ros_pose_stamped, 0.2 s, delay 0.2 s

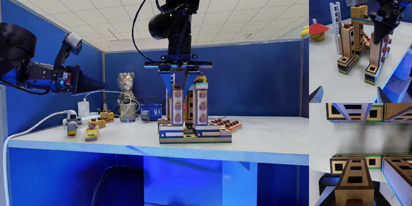R 329 -81 131, 24 1 -97, 2 -100 -1, 31. L 301 109 152, 45 -88 -14, -89 -46 1, 56. Camera -54 -23 124, 100 1 -4, 1 -100 -1
right_pose: {position: {x: 0.3291, y: -0.0806, z: 0.1311}, orientation: {x: -0.992, y: -0.009, z: -0.122, w: 0.005}}
right_gripper: {position: 0.0315}
left_pose: {position: {x: 0.3014, y: 0.1090, z: 0.1516}, orientation: {x: 0.645, y: -0.391, z: 0.559, w: 0.345}}
left_gripper: {position: 0.0556}

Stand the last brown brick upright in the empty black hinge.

right_pose: {position: {x: 0.3215, y: -0.0868, z: 0.1176}, orientation: {x: -0.994, y: -0.013, z: -0.104, w: -0.015}}
right_gripper: {position: 0.0180}
left_pose: {position: {x: 0.3015, y: 0.1090, z: 0.1518}, orientation: {x: 0.646, y: -0.390, z: 0.559, w: 0.344}}
left_gripper: {position: 0.0566}
